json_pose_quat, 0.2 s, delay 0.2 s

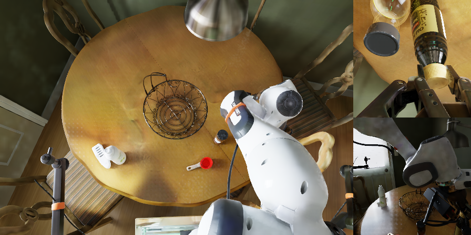R 578 -251 207, 43 -13 -89, 30 96 0, 33. Camera 220 91 1004, 33 0 -94, -2 -100 0
{"arm": {"position": [0.578, -0.251, 0.207], "rotation": [0.230, 0.145, 0.962, -0.035], "gripper": 0.033}}

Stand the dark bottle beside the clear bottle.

{"arm": {"position": [0.575, -0.257, 0.198], "rotation": [0.234, 0.145, 0.961, -0.036], "gripper": 0.000}}
